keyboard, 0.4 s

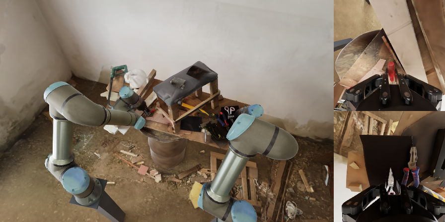R 449 1187 795, -11 88 46, -98 -4 -17, 37. L -125 1206 850, 38 91 18, -43 0 90, 20. Camera 1231, 0 81 58, 100 0 0

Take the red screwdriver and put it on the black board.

R> a23 r50 s44 q7 x1 L> a67 r35 s46 x20
